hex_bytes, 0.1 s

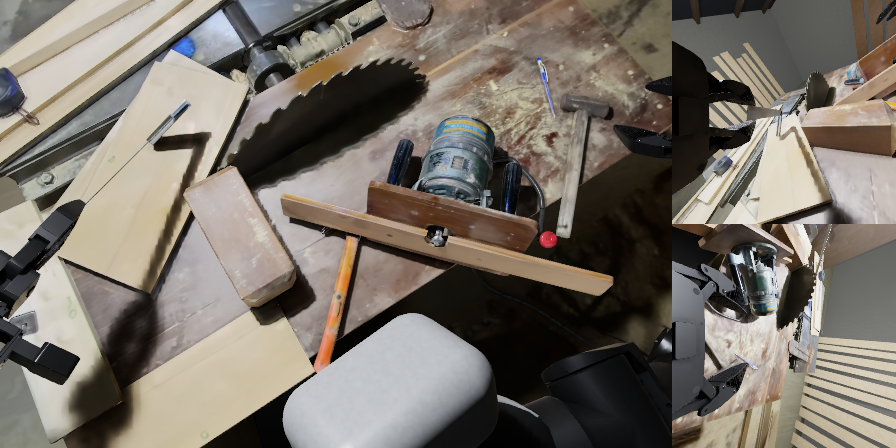R 468 734 414, -62 56 55, 66 -2 75, 92. L -374 694 221, 30 45 84, -57 79 -22, 30. Camera 963, 0 96 28, 100 0 0

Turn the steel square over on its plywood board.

800800800800800800000829834813807809900FFF
